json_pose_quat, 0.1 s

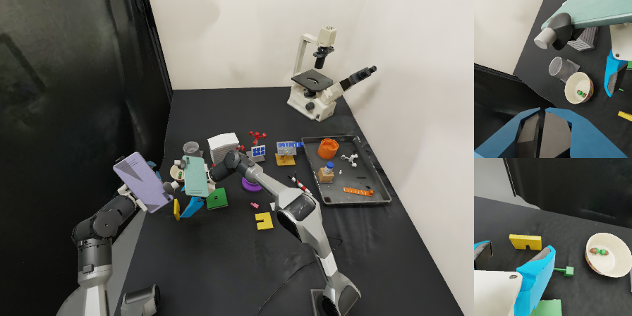R 328 214 79, -10 69 -72, 99 16 1, 96. L 330 258 270, 87 -15 -47, -49 -43 -76, 52. Camera -112 -6 858, 66 1 -75, 1 -100 -1
{"right": {"position": [0.328, 0.214, 0.079], "rotation": [0.283, -0.598, -0.707, -0.248], "gripper": 0.096}, "left": {"position": [0.330, 0.258, 0.270], "rotation": [0.216, -0.704, 0.489, -0.468], "gripper": 0.052}}

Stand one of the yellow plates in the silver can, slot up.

{"right": {"position": [0.329, 0.222, 0.077], "rotation": [0.292, -0.603, -0.700, -0.249], "gripper": 0.097}, "left": {"rotation": [0.215, -0.704, 0.488, -0.468], "gripper": 0.053}}
